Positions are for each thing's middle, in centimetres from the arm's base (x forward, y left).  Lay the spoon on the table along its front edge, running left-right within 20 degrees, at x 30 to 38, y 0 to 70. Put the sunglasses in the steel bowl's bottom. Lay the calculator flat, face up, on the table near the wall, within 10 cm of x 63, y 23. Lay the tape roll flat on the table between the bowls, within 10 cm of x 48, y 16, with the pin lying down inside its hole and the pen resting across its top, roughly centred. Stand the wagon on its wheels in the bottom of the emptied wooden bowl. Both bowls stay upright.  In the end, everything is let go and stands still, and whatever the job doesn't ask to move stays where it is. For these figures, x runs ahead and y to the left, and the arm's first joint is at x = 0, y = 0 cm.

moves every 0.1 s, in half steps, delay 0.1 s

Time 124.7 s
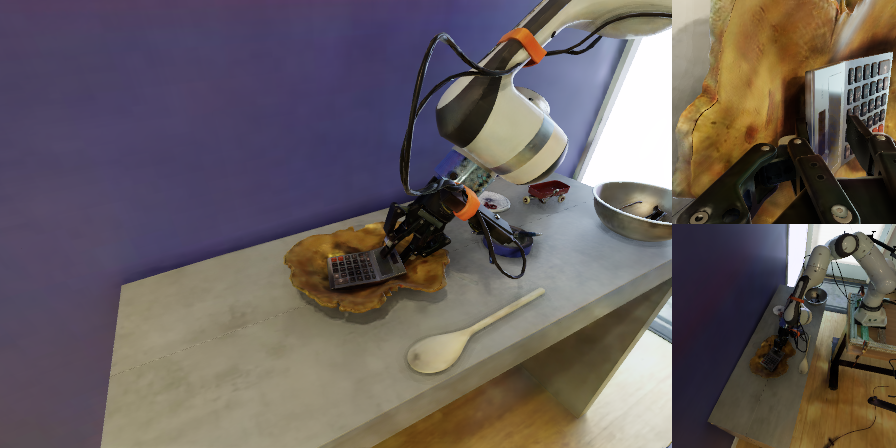C533 R522603370440579485421439496035e634476364

hold
hold
hold
hold
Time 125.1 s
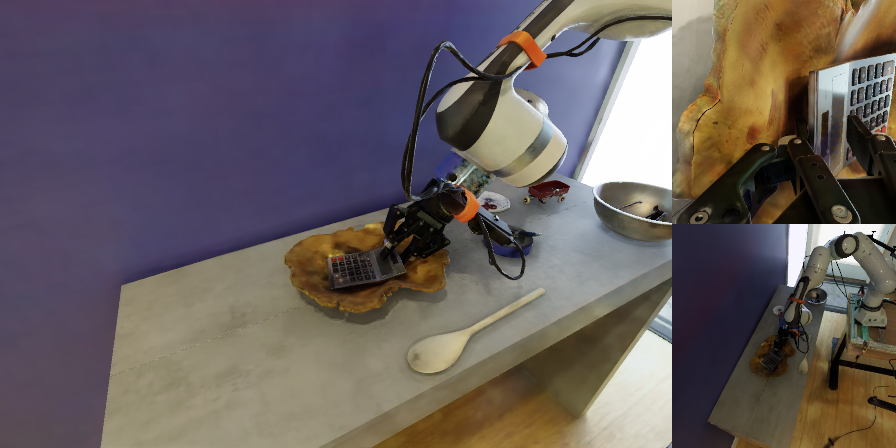C533 R521604369441579485420440496035e633476364

hold
R501498501500502500465
R501498501501500499465
R500498500500500500467
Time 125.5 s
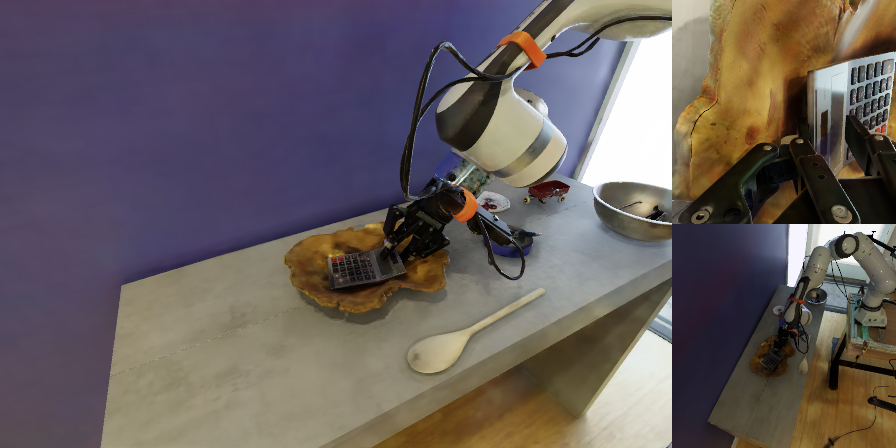C533 R521604370441579485420440497029e633476364

R501498499500500500476
R501500499500500500477
R501500499500500500477
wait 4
R501478499
R499454499
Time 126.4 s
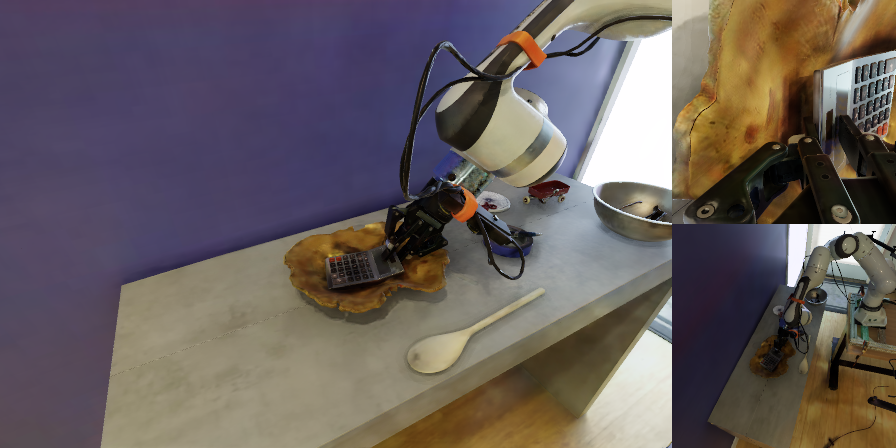C533 R521604370441579485420440496023e633476363

R494434497
R493420493499500499478
R488418489497498497481
R488420486496498496483
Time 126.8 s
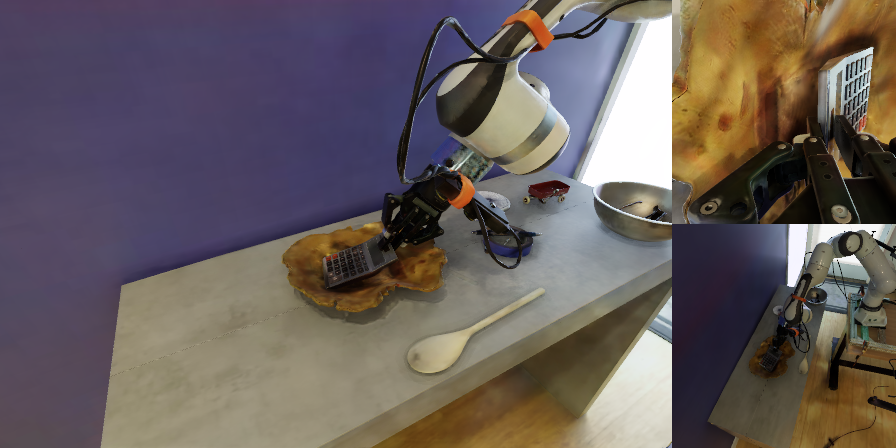C533 R518596371440579487421439497016e633471360

R492424485496496496485
R497428486497496497488
R507450487497496497489
R514472488496494496490
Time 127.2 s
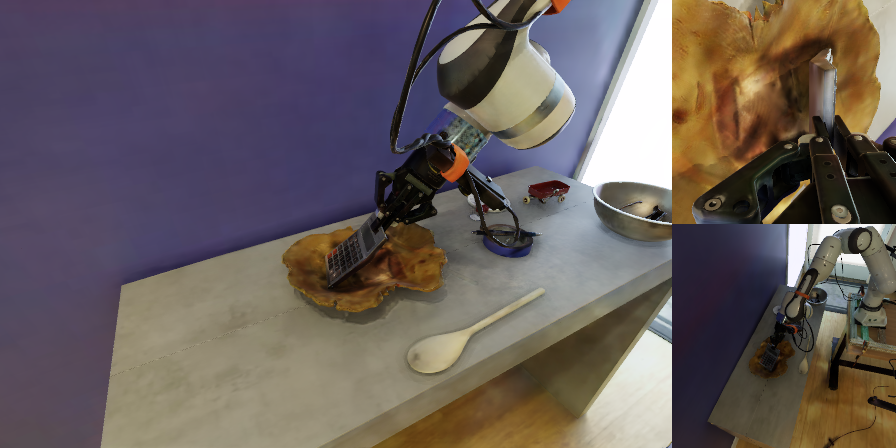C533 R514585370439579488421439497010e632463352

R518490489496494496490
R517498491496494496490
R514498491496496496490
R512496490497496497490
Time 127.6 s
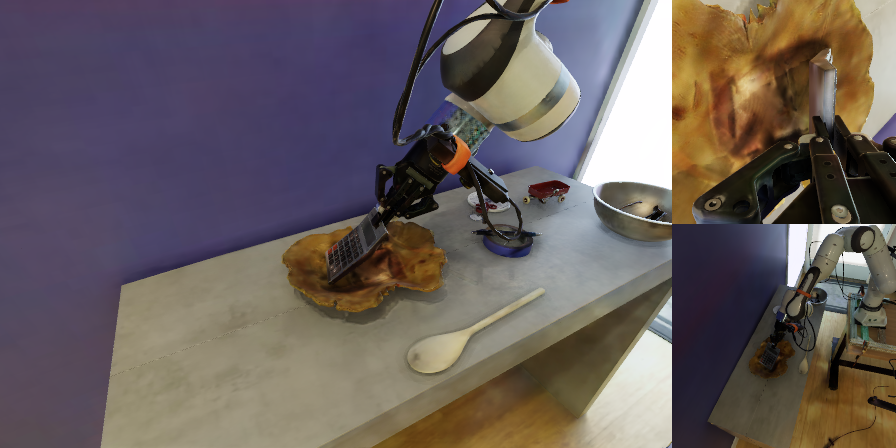C533 R515583370440579488421439497010e633461350

R510494490
R507492493
R504494496
hold
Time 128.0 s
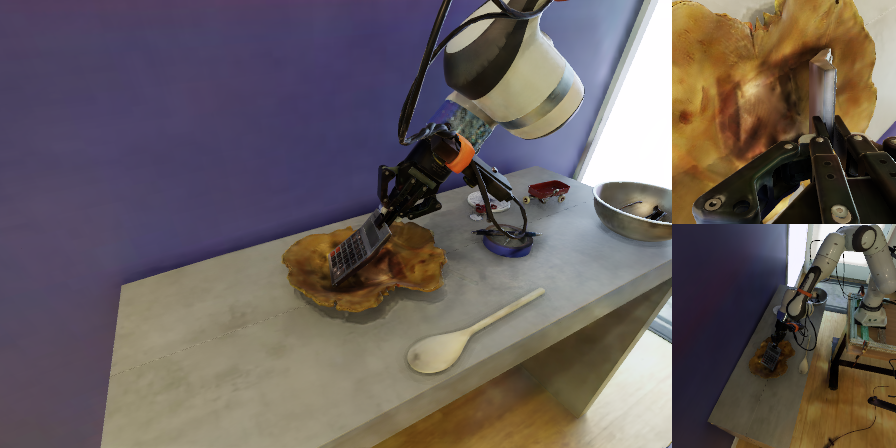C533 R516583369441580486420440497010e633460349

hold
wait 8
R505472510
R511440521
R530436541499500504490
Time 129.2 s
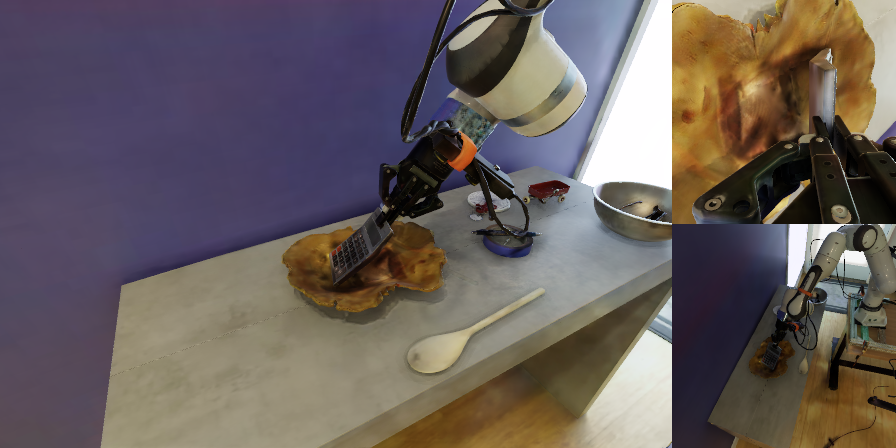C533 R517582369441580486420440497010e634459349

R548440560
R566456570
R575476572499500504490
R573486568500498506490
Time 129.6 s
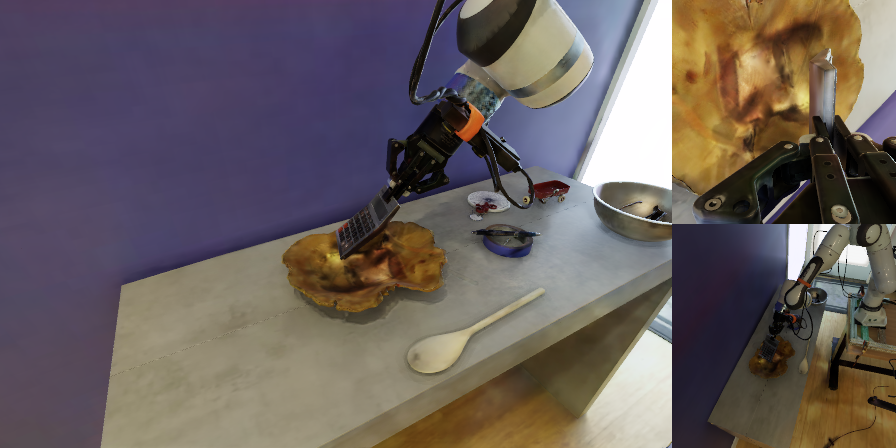C533 R522574379440579486420439498010e640455349

R570492565502496507490
R547492541502496507490
R544488541500496508490
R544486544500498508490
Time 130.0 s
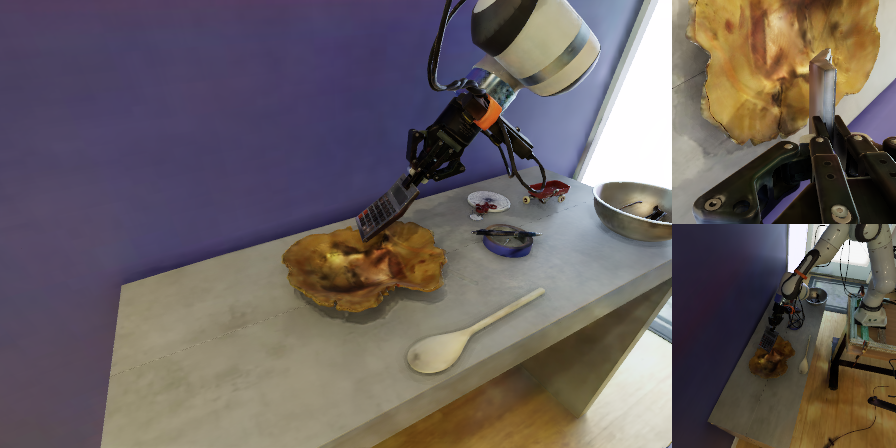C533 R532575390440579487421439499010e646453352

R550486555502498510490
R540486542500498508490
R544486546500498508490
R544486549502498510490
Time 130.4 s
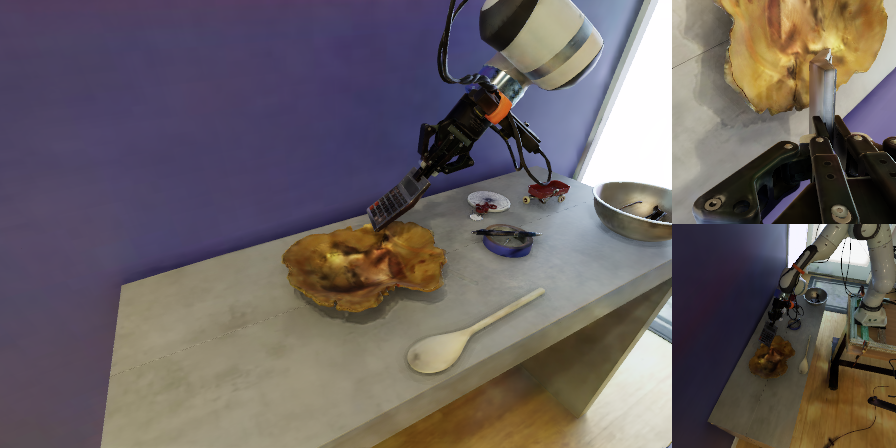C533 R539575398438578487422438499010e650453354

R550484560502498510490
R539484547502498510490
R540484554502498510490
R540484559503498511490
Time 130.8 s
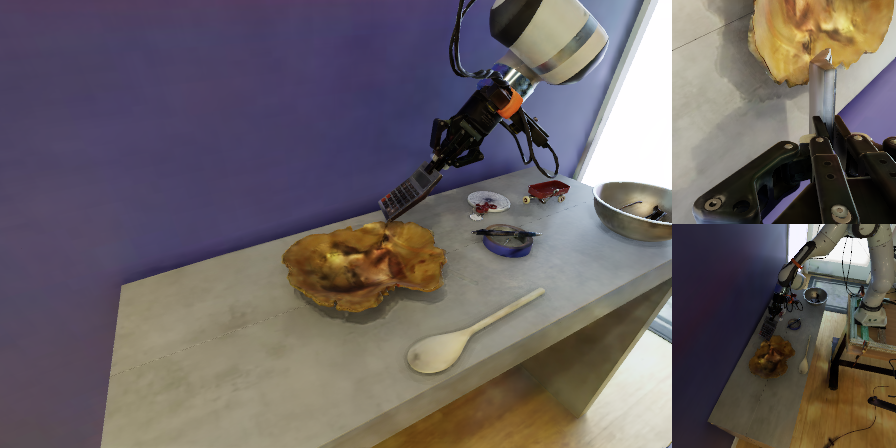C533 R547575406437577486423436500010e654453356

R545484569503498511490
R532484557503498511490
R528504556503498511490
R525524553503498511490
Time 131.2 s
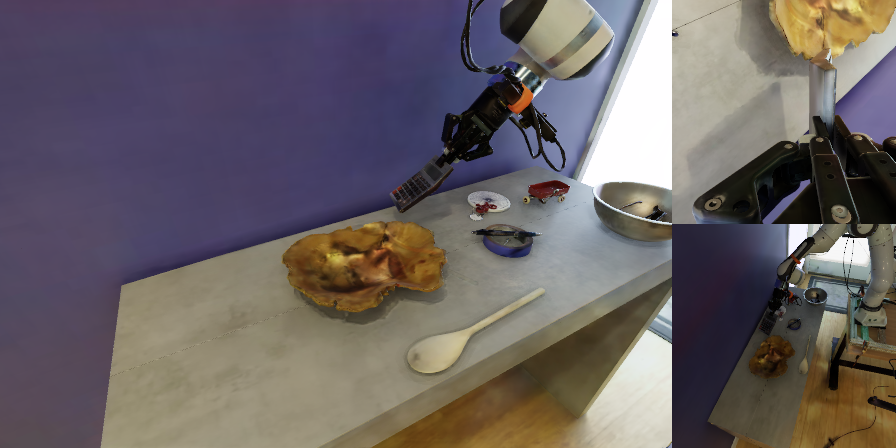C533 R555575414436576487424435500010e658453358

R520538552502498510490
R510562542502498510490
R498580531502498510490
R487570520502498510490
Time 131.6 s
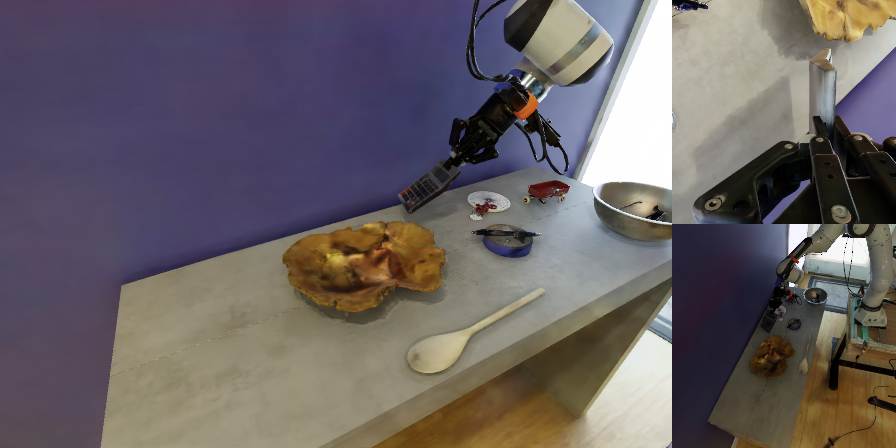C533 R560580419436575487424435500010e659456362

R488562519505498510490
R492550523506500508490
R502544527507502507490
R510542528507504507490
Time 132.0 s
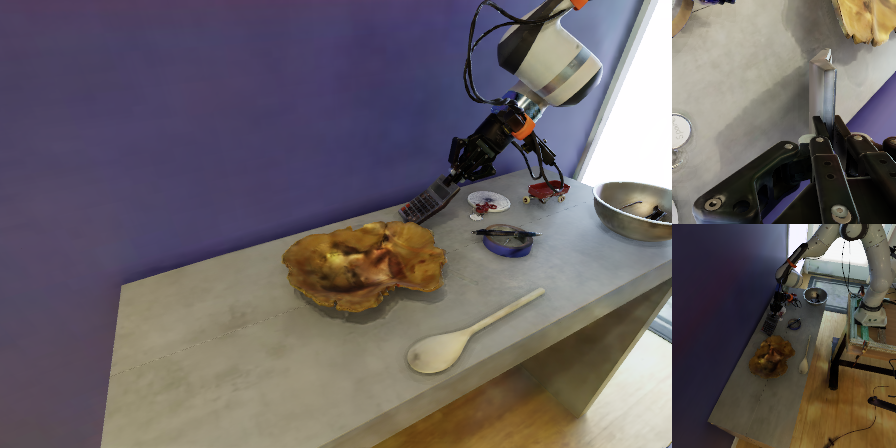C533 R561590419435574484425434499010e659462367

R512542528507504507490
R514544526507504507490
R511550524507504507514
R514560524506504505510
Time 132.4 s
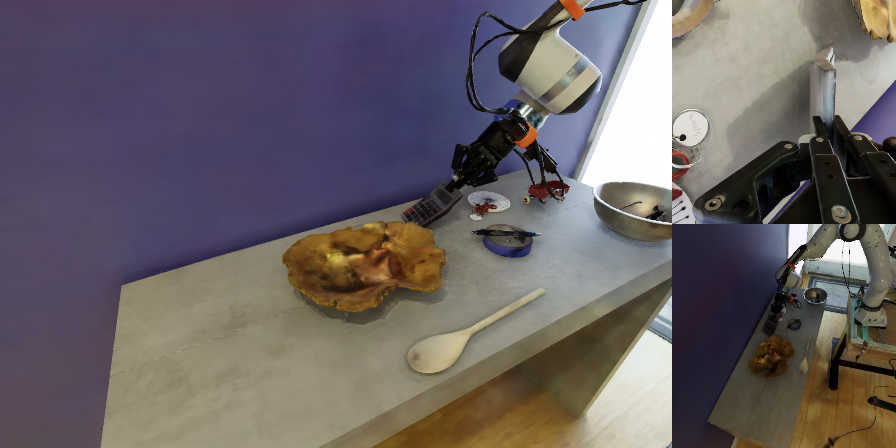C533 R564594420434574484425433498010e660464369

R511556521504504504510
R505554521504504504500
R497542521506504505500
R492534523509504505500
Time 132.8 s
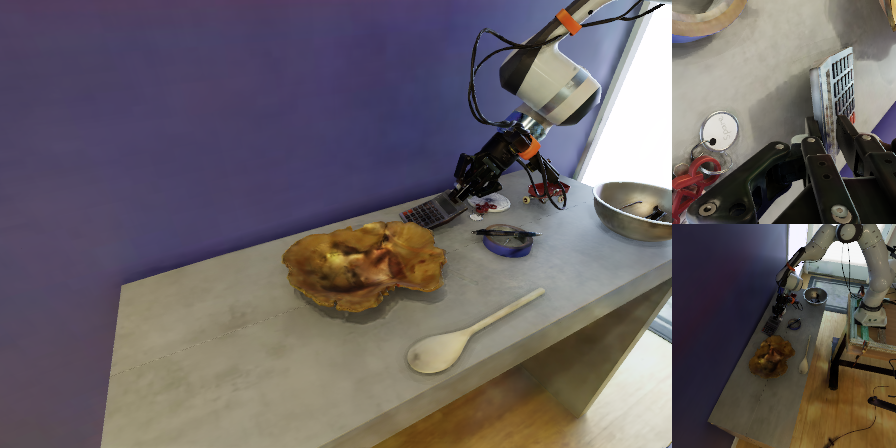C533 R567601420434574483425433500020e661468372

R491524522509504505500
R491522522509504505510
R491522522507504504510
R492524520507504504509
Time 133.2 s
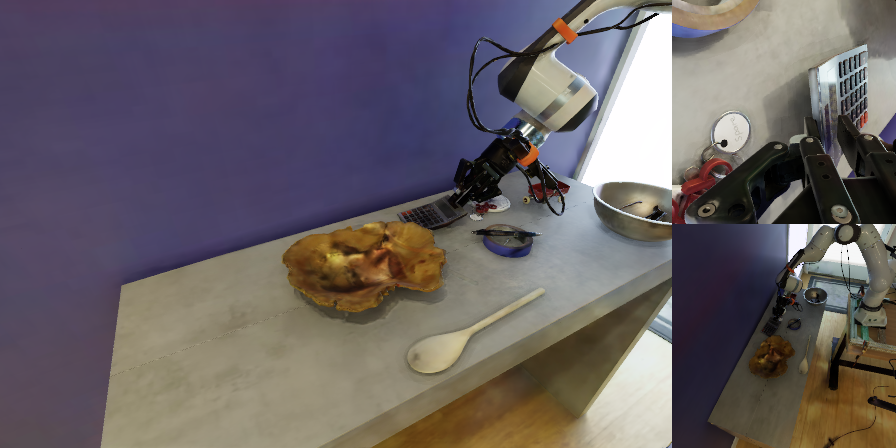C533 R567604420434574484425433499026e661470374

R492526520507504504500
R494526519507504504500
R492520520507504504500
R492516520507504504500
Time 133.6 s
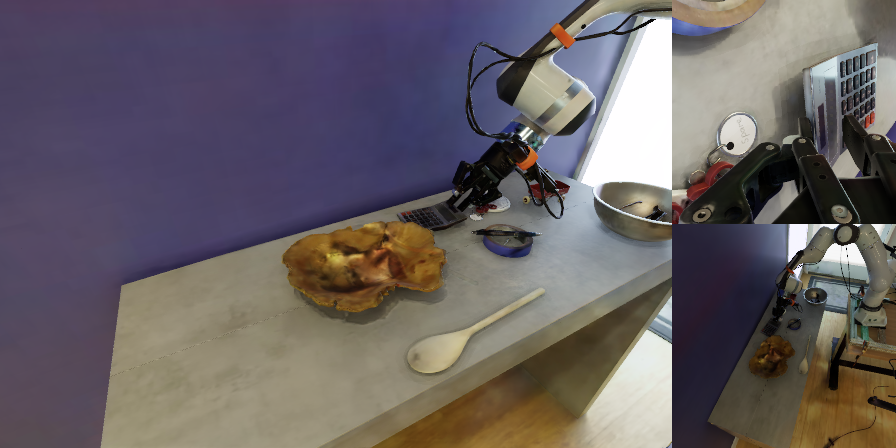C533 R568606420434574484425434500030e661471374

R492512520509504505500
R494510519509502505500
R494510519507502504500
R492510514506502503500
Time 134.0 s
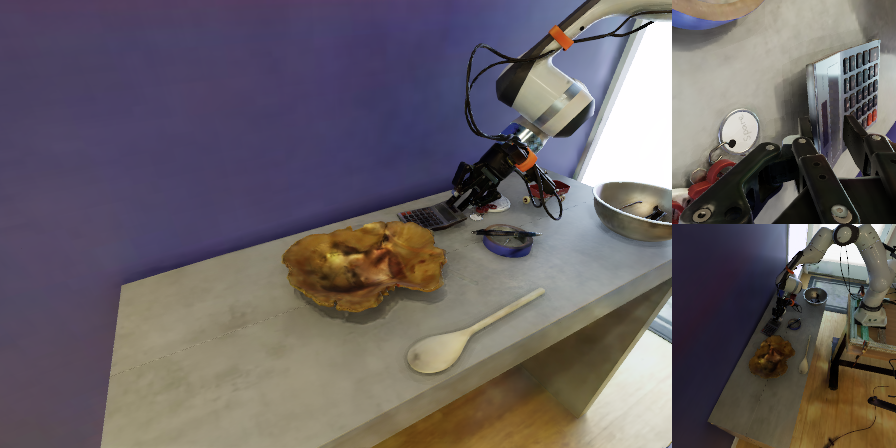C533 R567607421434574485426433499030e661472375

R492506509
R493504505
R494500500
hold
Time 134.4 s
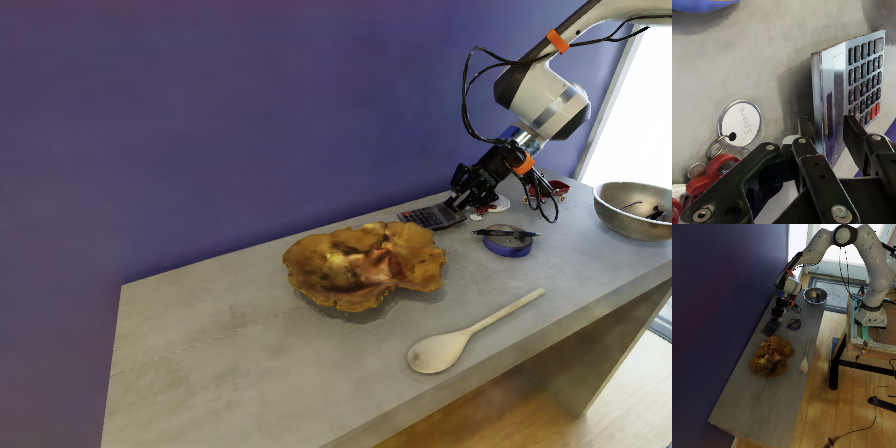C533 R567608423433573487426432499030e661474376

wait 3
R503498497
R503498497
R503498497
R503498497
R503498497
R518482501
R535468503
R544442503
R548420498
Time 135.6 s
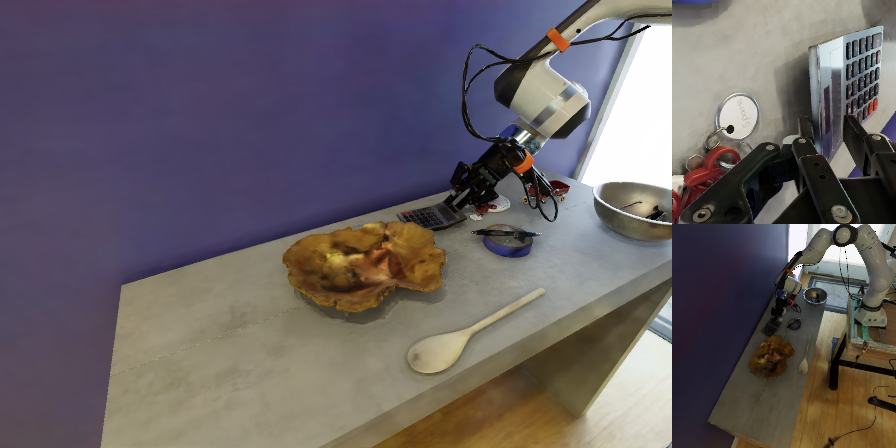C533 R568607424433573488426432498030e661473375

R544392491500492500500
R539372484501484499500
R549390483505472494540
R563420482509460487540
